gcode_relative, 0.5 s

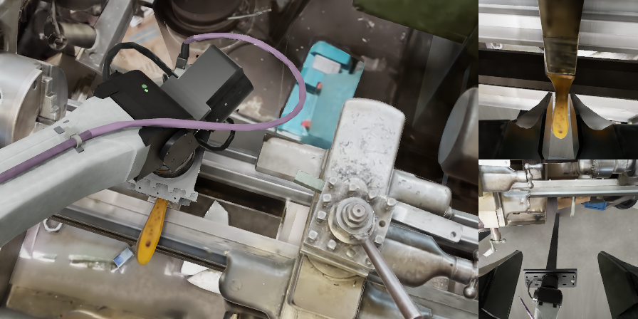R 276 -325 308, 45 0 -89, -3 -100 -1, 87. L 371 115 29, 22 11 -97, 3 -99 -10, 19. Camera 165 -38 785, 33 10 -94, 29 -96 1

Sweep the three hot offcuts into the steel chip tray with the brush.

T2 G91 G1 X-1.1 Y-0.6 Z6.7 A0.3 B0.0 C-0.1 S46.2
